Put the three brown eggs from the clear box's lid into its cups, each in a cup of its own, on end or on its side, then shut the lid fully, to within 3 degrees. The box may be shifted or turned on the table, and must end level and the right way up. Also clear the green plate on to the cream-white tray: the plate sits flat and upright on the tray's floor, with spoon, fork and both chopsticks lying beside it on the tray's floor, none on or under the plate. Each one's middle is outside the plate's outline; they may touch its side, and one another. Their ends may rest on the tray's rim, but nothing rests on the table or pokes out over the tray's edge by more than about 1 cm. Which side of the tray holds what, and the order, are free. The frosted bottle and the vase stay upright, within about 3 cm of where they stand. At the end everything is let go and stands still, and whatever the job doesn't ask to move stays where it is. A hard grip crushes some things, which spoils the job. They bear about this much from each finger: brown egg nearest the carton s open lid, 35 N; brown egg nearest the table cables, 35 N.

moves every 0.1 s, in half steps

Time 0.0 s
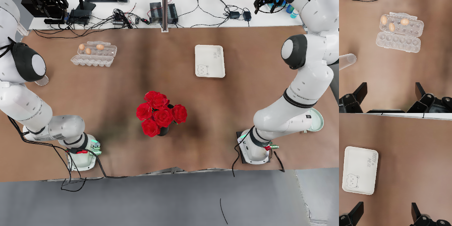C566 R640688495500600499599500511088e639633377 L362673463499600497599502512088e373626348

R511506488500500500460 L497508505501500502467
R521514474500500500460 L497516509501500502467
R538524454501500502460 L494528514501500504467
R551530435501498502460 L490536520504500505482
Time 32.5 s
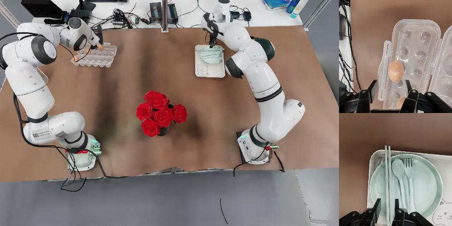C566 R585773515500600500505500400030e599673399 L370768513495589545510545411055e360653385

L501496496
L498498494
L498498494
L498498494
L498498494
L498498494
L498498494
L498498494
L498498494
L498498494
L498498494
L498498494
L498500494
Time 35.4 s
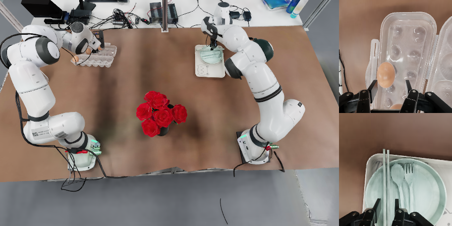C566 R588778514502600500507500400030e598675400 L369779512496591542508543410055e360658389

R495532512 L502538552506506500500
R495530512 L501532548506506500500
R494528513 L500530544506506500500
R494528513500500506500 L498530540506504500500
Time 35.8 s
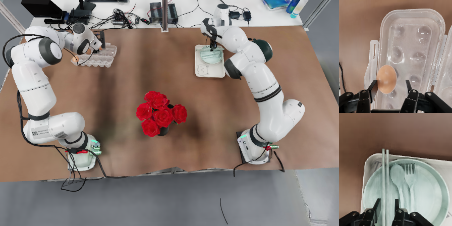C566 R588781514503600500507500400030e598676400 L370782514496590542508543410055e360662391

R494528513500500506500 L500530540506504500500
R494528513500500506500 L500530540506504500500
R492524513 L502528537506504500500
R492520513 L502526533506504498500
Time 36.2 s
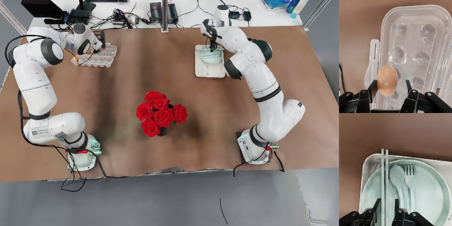C566 R588782514503600500507499400030e598676401 L369784516495590543508543410055e360664392

R490518514500500506500 L501524529506504498500
R490516514500500506500 L502522527506504498500
R490516514500500506500 L502520525506504498500
R492514515 L502520525504504499500
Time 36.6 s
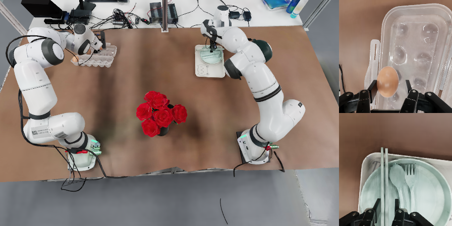C566 R588784514501600499507499400030e598677401 L369785517496590544507544410055e360665393

R492510515 L501518523
R495506510 L502512518
R496502506 L502504512
R496498499 L502500506
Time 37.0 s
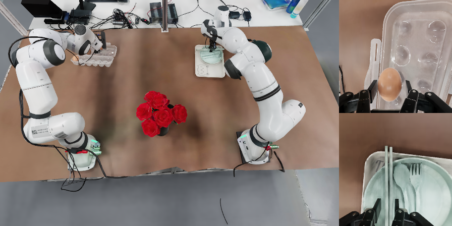C566 R587785516500600500507500400030e599679402 L369786520496589545506545411055e360668394

R497496497
R499496496
R500496494 L503500497
R502498493 L503500497
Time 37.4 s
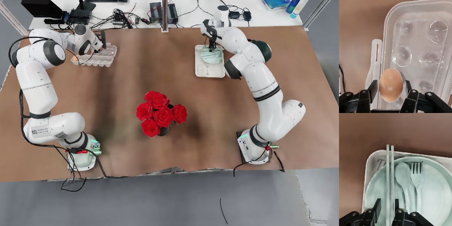C566 R587785516500600500508500400030e599679402 L369786520497589545506545411055e360668395

R502498493 L503500497
R502498493 L503500497
R503498495 L501500496
R501498496 L501500496
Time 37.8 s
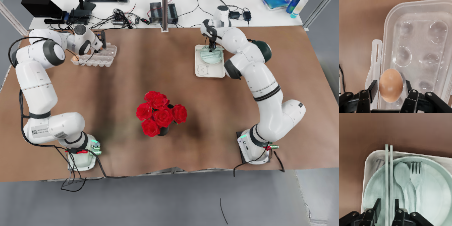C566 R587785516500600500507500400030e599679402 L369786520497589545506545411055e359668395

R501496497
R501496497
R501496497
R501496497
R501496497
R501496497
R501496497
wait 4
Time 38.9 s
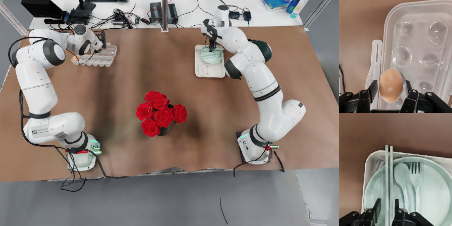C566 R587784516500600500507500400030e599679402 L370786520497589545506545411055e359668395

hold
hold
R501502497500500500470 L501500496500500500488
R499500498500500500470 L501500496500500500488
R500500500500500500471 L501500496500500500488
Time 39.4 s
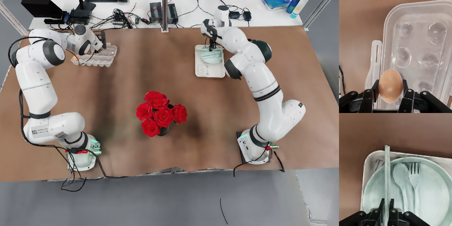C566 R587785516500600499507499400012e599679402 L370786520497589545506545411044e359668395

R500500500500500500488
R500500500502500499489
R500500500502500499489
R501500502502500499489
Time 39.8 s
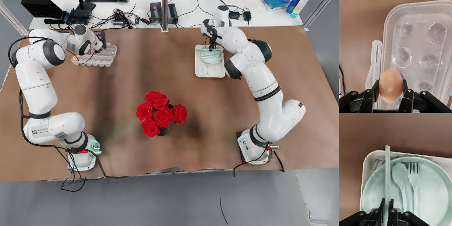C566 R587785515500600499507499400011e599679402 L370786520497589545506545411043e359668395

hold
R502500506
R502502506
R501502504
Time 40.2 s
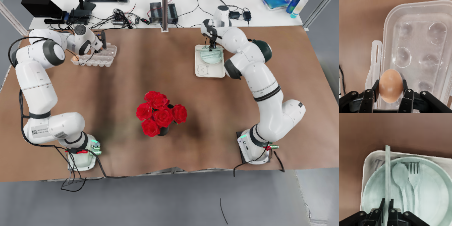C566 R587784515500600500507500400011e599679402 L370786520497589545506545411043e359668395

hold
hold
R498484501 L499482496
R498468501 L498466494
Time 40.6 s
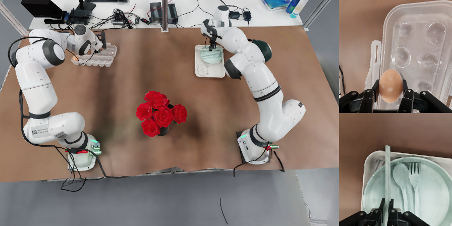C566 R587784516500600500507500400011e599678402 L370786519497589545506545411043e359667394

R494454494500494500490 L499436490
R491446484498488501490 L501408489
R487456473496474499490 L502404487499488498500
R486468464495460497490 L503412482496478495500
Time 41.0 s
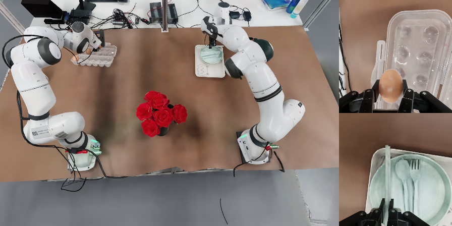C566 R585777516499600502513502401011e598674400 L369778517496590544508545411043e359662391

R486482456495450497490 L507430477493464490500
R483492453495446497490 L513446475489456487500
R479498454497444497490 L519458473489450485500
R478498457497444499490 L523462474488446483500
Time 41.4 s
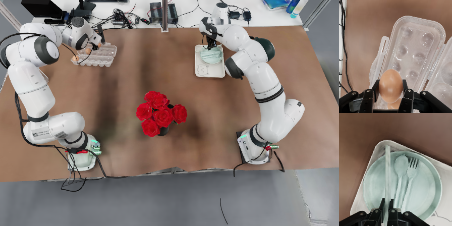C566 R581776510500600500538500408011e597670397 L370773511492592538528538412043e362655387

R476498459499444498490 L524464476488446483500
R477496461500444500490 L520462477489446485500
R477494461500444500490 L518462477491444484500
R477492461500444500490 L518464477491444484500
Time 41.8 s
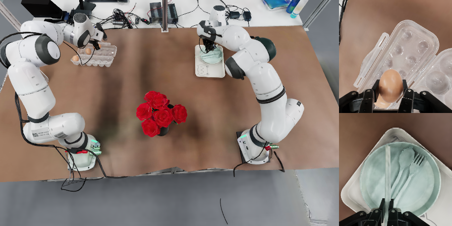C566 R577777504500600500562500422011e596666394 L371771505489595528553530420043e365651385

R477492461499444498490 L521466472491444484500
R478492463499444498490 L522466470491446484500
R478492463500444500490 L526468464491446484500
R478492465500446500490 L527468460490446482500
